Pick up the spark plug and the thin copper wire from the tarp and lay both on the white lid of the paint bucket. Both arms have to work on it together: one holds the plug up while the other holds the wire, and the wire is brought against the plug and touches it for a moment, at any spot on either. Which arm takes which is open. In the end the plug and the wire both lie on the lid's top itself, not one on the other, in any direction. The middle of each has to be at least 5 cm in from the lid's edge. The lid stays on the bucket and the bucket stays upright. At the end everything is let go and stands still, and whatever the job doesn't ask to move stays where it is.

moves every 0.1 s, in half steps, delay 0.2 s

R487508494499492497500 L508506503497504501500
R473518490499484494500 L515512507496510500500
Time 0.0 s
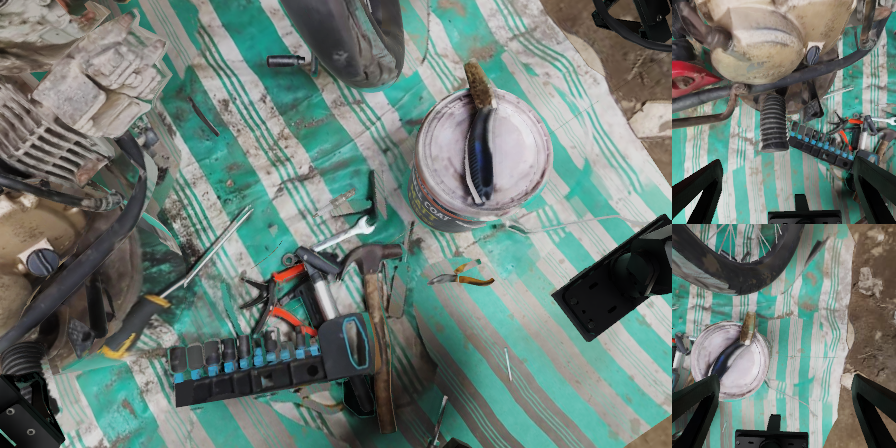C579 R574612329474590535582501557098 L427611233475588539583499555098

R440542479498464487489 L534526514490524501493
R416560472499448483489 L552536523486536503493
R400574464498438477486 L568546531482548506490
R398578463498434473491 L574546532483554508493
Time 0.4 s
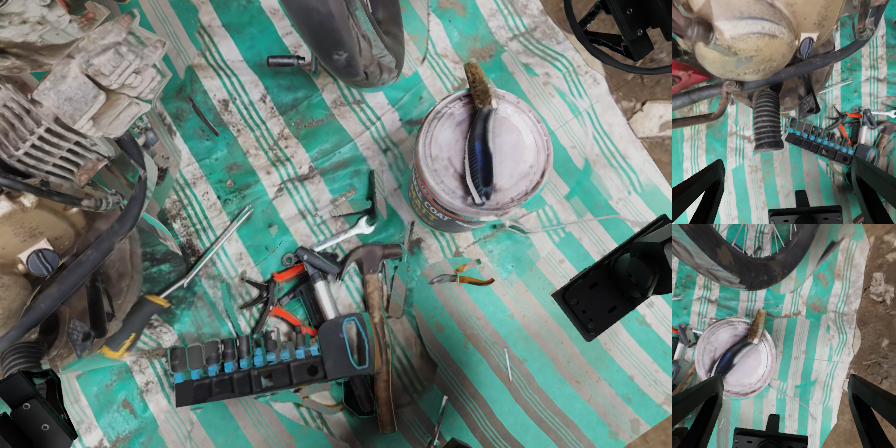C579 R565617326472591529572500570088 L431616235481591536588500547092

R396578463498430473488 L575546530485556509490
R396580463501430472491 L574546529485558509492
R396580463500428474487 L567548528485558509490
R397580462500426474491 L560552528483558508493
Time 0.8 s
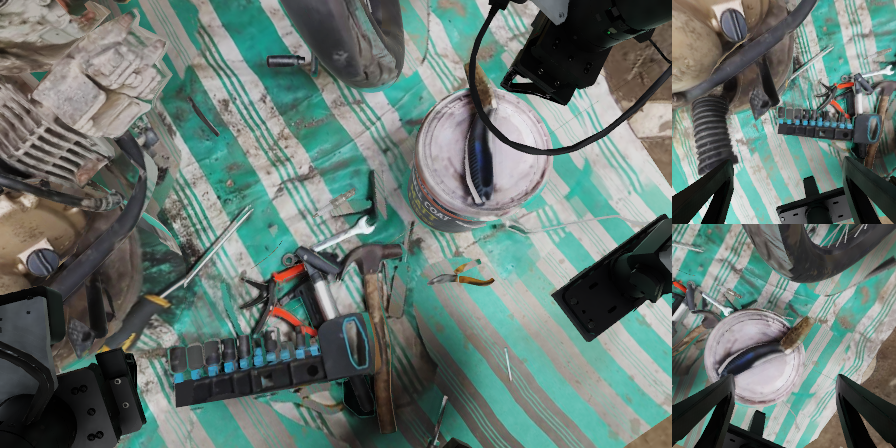C579 R549628320475595518545495589073 L443624240489595530597504522080

R396576463501426475488 L551560527481558507490
R389564466504424479491 L546568529480560506493
R384556470505424484487 L540584527480560506488
R383558472504424486491 L536598529480562506491
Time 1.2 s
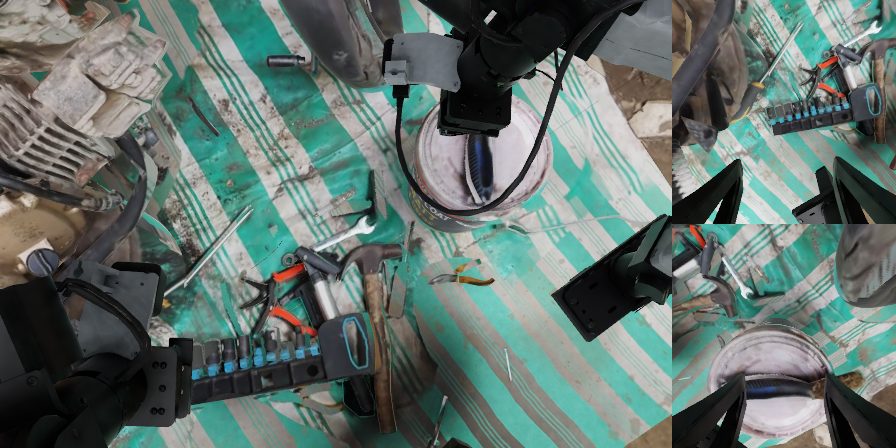C579 R532644312486599505506496600056 L454634245496597523599507491067

R396566473503422483488 L523612524478562505487
R408574474500422481491 L512620519476564504491
R426584480501438487493 L500620514476564504488
R435594483503452492500 L497616512477566502491
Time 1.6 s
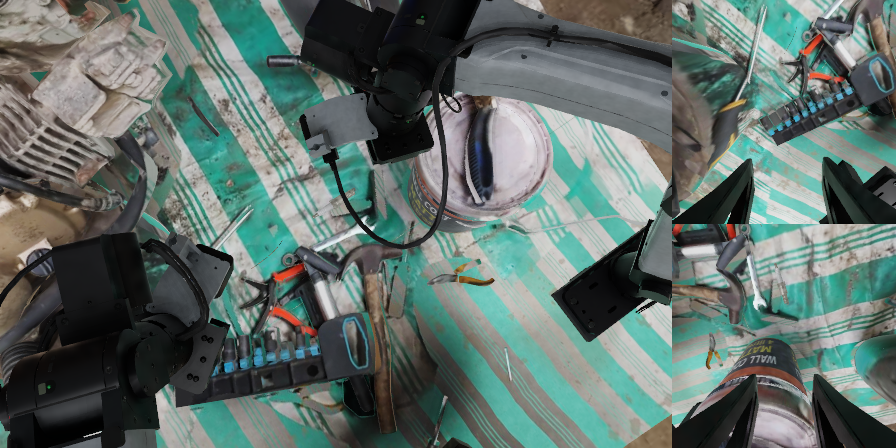C579 R512659306498600499463500593038 L459653250500599511591505458048

R452604489504472498500 L496608510482558503492
R465612492503484499500 L496604510486550503495
R491622492501492498500 L498600511492534502500
R509636489500494493500 L501602510494520501500
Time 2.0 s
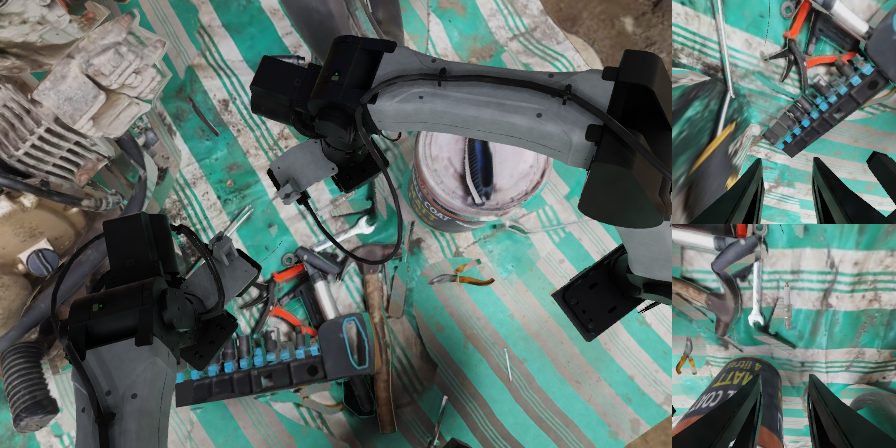C579 R502676304498600500447499585035 L457673253501600500576500435036

R516624489498494492500 L503588507496512500500
R515606488498494492500 L505574503496508500500
R511580490500496493500 L506556501497506498500
R507564493500496496500 L506548499498506499500
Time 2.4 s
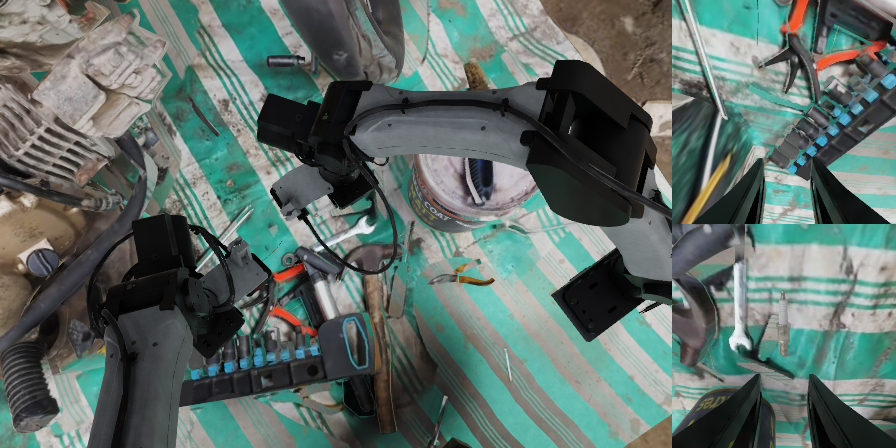C579 R503696303500600500446500584035 L457688255500600499571499430036

R507542493 L507530497
R507526493 L507516497
R506514494 L506506501
R504512493 L505506503
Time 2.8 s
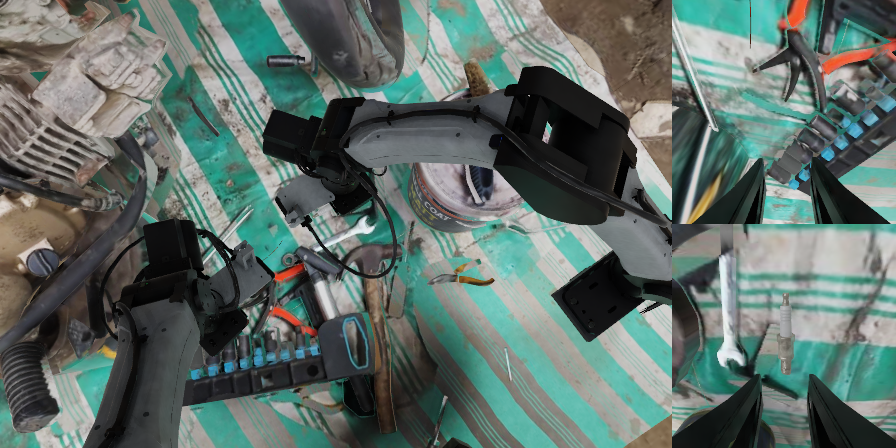C579 R503702303500600500446500584035 L457693254500600498571499430036

R504512493 L505506503
R504512493 L505506503
R504512493 L505504503
R504512493 L505504503
R503512495 L504504500
R504508498 L504504500
R503504499 L503504502
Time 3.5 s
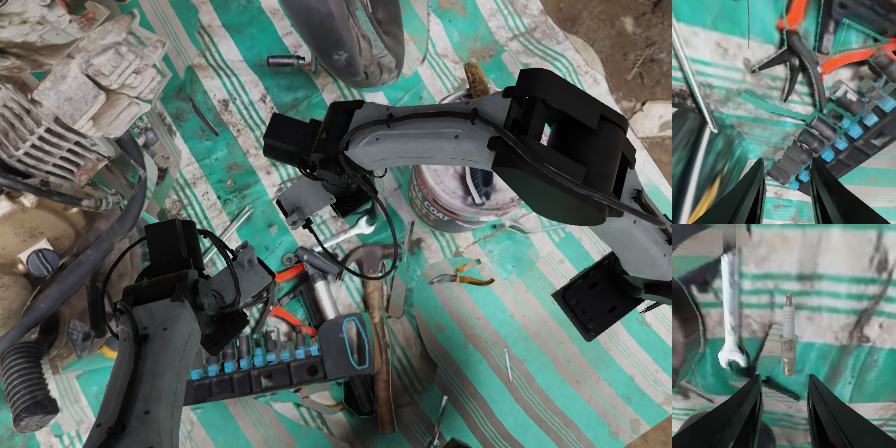C579 R503703302501600500445501584035 L457694254500600498570499429036

L504504500
L504504500
L504504500
L504504500
L504504500
L503502499
hold
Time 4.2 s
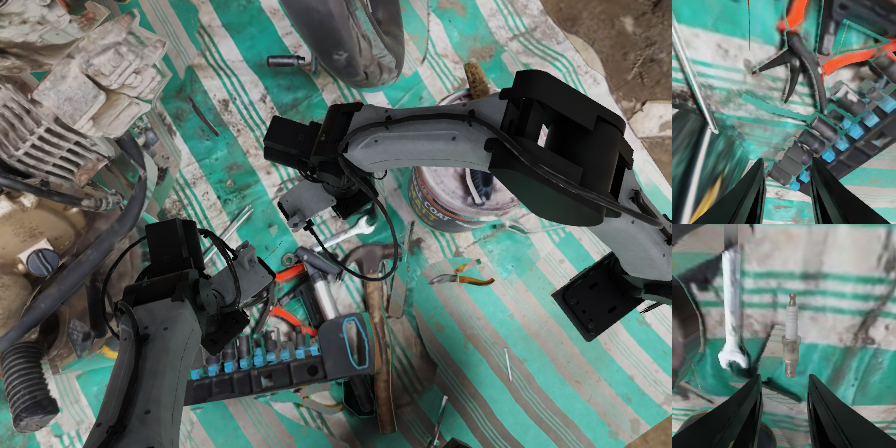C579 R504704302501600500445501583035 L457694255500600498570499429036

hold
hold
R497510501
R496520502
R496530502
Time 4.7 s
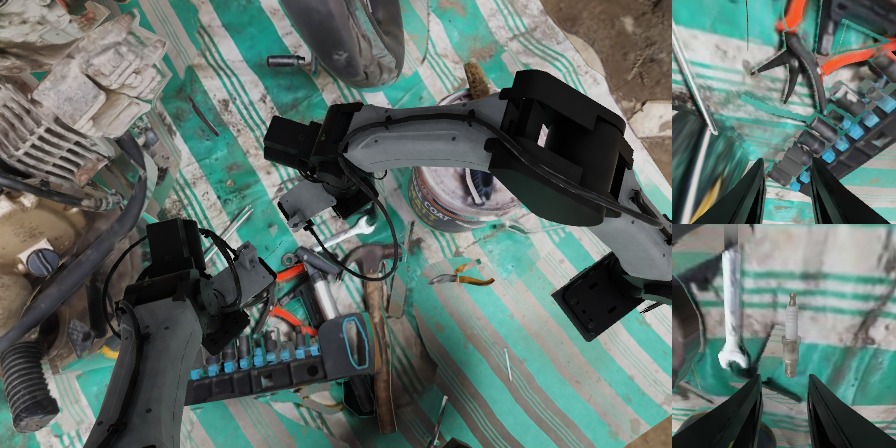C579 R503704303501600500445501583035 L457694255500600498570499428036

R496534502
R493532503
R493530503
R493526503
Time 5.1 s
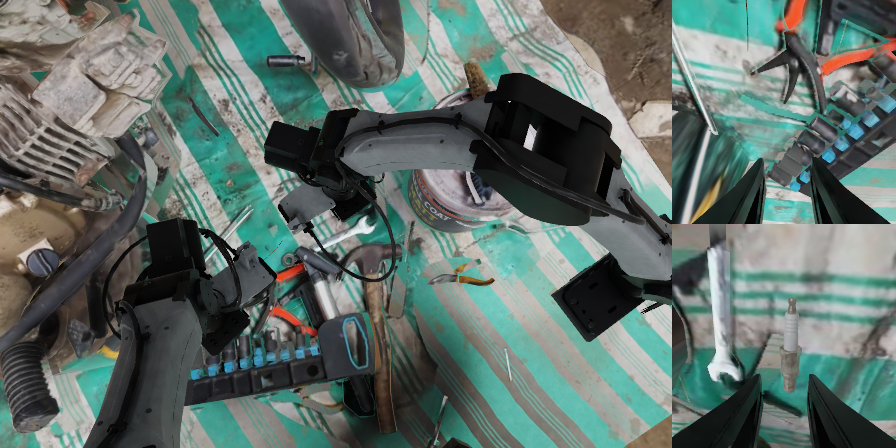C579 R503710303502600500445501583035 L457694255500600498570499428036

R493522503
R493518503
R496516502
R496510502
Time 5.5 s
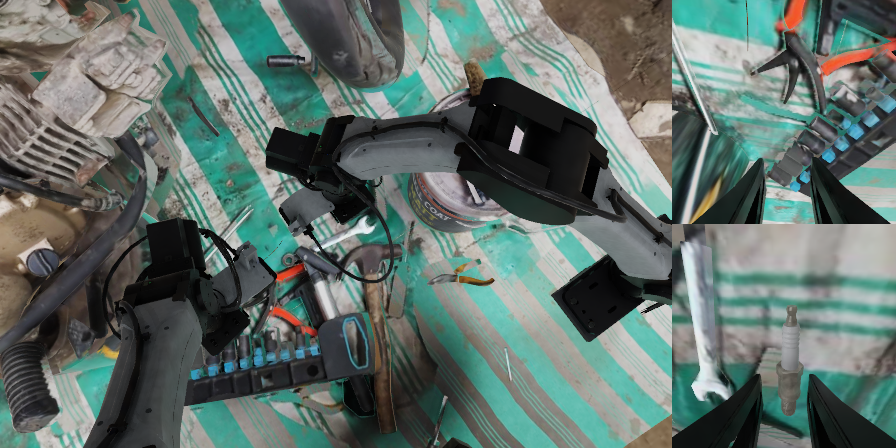C579 R503714303502600500445501583035 L457694255500600498570499428036

R496508502
R496508502
R496508502
R496506502500500500465
R496506502500500500465
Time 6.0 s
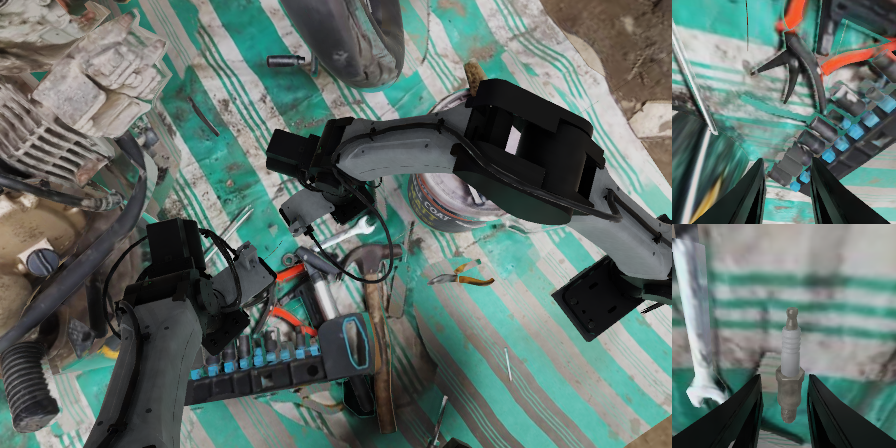C579 R503715303502600500445501583035 L457694255500600498570499428036

R501506498498502499484
R501506498498502499484
R501506498498502499484
R501506498
R501506498
R501496498
R501486498
R500450500497506505490
R496414500495510511490
R493364500494520525490
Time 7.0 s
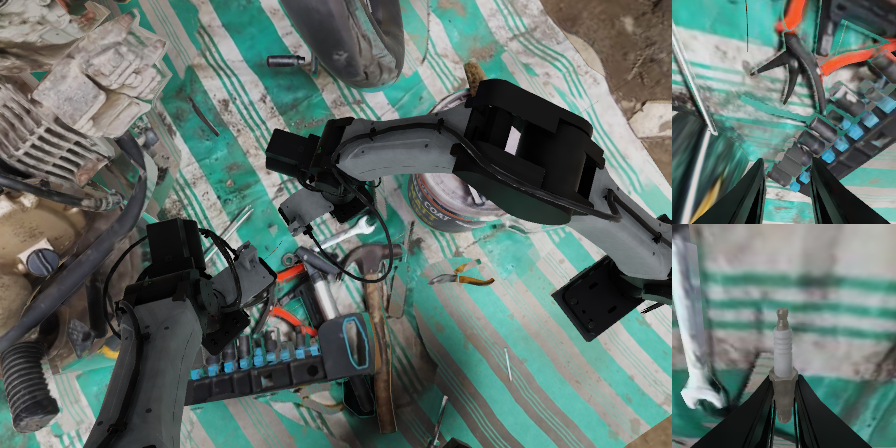C579 R503715303502600501444500583017 L457694255500600498570498428036

R474318505494530543490
R474294505492536554490
R483298504490540555490
R507320493485544554490 L505504510
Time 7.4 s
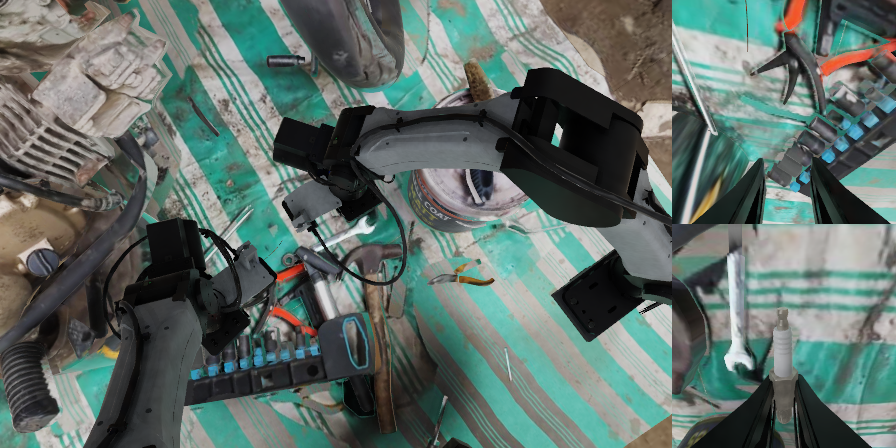C579 R504695301490600500452496588017 L457694255500600498570498428036

R525338478484548556490 L509506520
R545358465480550558490 L519508549
R556372459478552562490 L524506579
R573388451476552561490 L528504600506494501500
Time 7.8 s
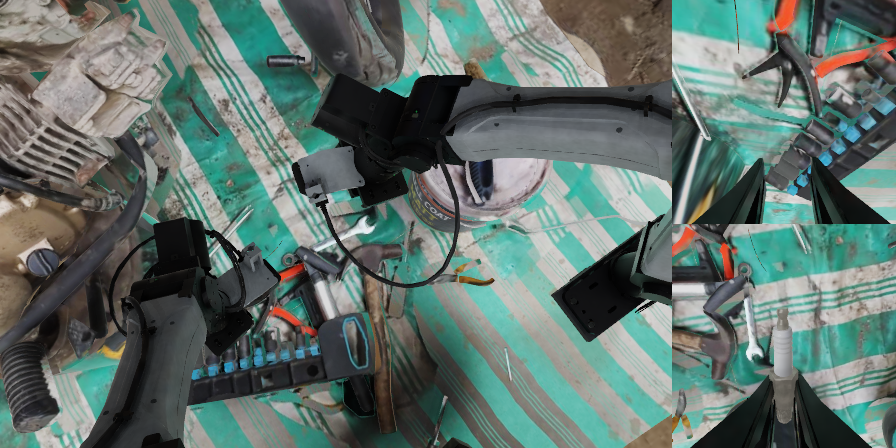C579 R507672299462593501473488596017 L459697255501600495568496427036

R583400446475552560490 L530506599504492500500
R586406441475552560490 L527512590504492500500
R585408440476552561490 L521516579506492501500
R554434463481538542490 L515524559506492501500
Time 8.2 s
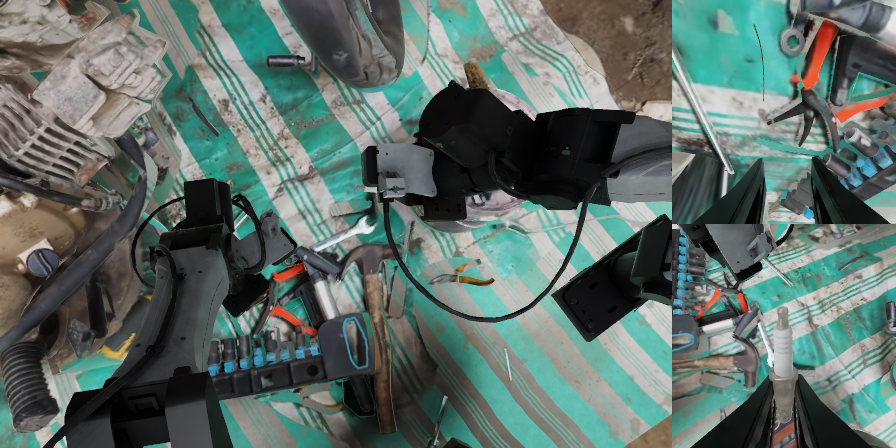C579 R521657290435576508501491600017 L465700270501600496567497426036

R525460494485528524490 L509528546504492500500
R504484509492518509490 L503516533504492500500
R503490507494512506490 L498500529506494501500
R501486506499508506490 L498488529509494501500
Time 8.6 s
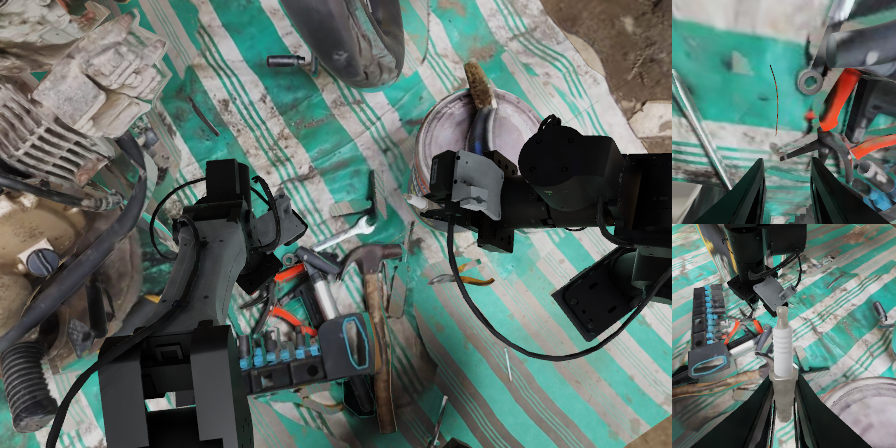C579 R528650285426566512515499599017 L467706274501600494568495427036

R501484503499506506490 L498488529509496501500
R501484503499504506490 L498488527509496501500
R499484502499504506490 L498488527509496501500
R499484502500504507490 L499488525509496501500
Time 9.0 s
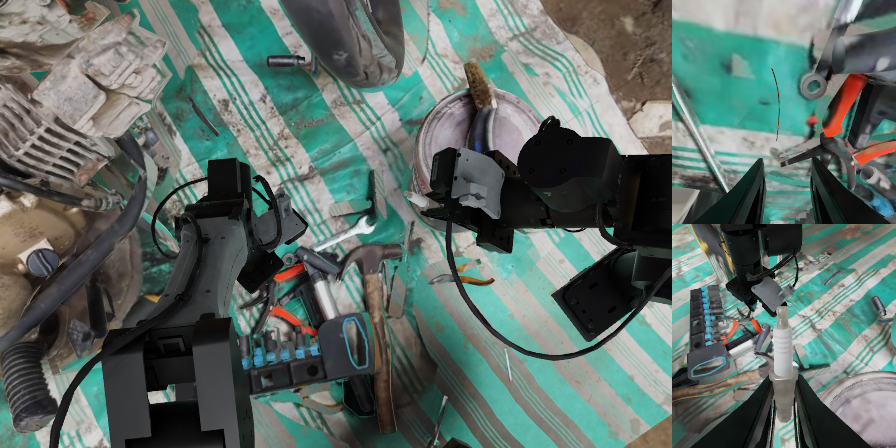C579 R528651285426566513517500599017 L467706274501600494568495427036

R499484502500504507490 L499488525506496501500
R501484503500504507490 L498488522506496501500
R501484503499504506490 L497488524506496501500
R501482503499504506490 L496490521506496501500
